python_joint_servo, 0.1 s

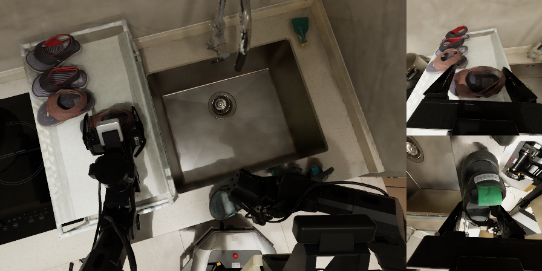R joints 67 125 -115 60 -22 137, 229 49 294, -2 13 -99, -97 -25 -2, 64. L joints 0 72 -38 -47 16 6, 434 383 444, 92 28 -29, 24 -96 -17, 94. Camera 295 194 1054, 14 -3 -99, -2 -100 3
right.servo_j([1.174, 2.181, -2.007, 1.045, -0.393, 2.395])
right.gripper.move(0.064)
left.servo_j([0.005, 1.263, -0.658, -0.819, 0.275, 0.101])
left.gripper.move(0.094)

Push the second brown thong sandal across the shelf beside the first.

right.servo_j([1.169, 2.171, -1.964, 0.994, -0.390, 2.388])
right.gripper.move(0.024)
left.servo_j([0.051, 1.263, -0.641, -0.839, 0.240, 0.081])
